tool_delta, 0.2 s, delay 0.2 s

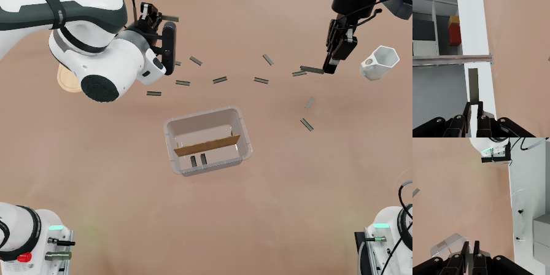R 258 622 402, -13 84 -52, -11 -54 -84, 11. L -142 717 619, 20 46 86, -11 89 -45, 13. Camera 1037, -1 93 36, 100 1 0

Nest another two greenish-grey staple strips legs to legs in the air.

R496519451489499507489 L551475480521503498487
